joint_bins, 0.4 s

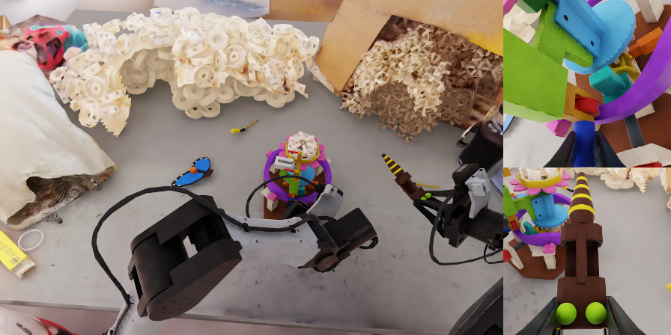R joints -39 93 66 -51 -67 -76, 340 -301 193, 64 67 -38, 72 -69 0, 30. L joints -57 117 77 -26 -60 -21, 355 -51 96, 83 30 -46, -4 -80 -60, 13. Camera -66 -12 752, 62 8 -78, 13 -99 0

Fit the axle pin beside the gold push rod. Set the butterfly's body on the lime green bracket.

128 128 128 128 128 128 0 137 102 86 187 147 184 21
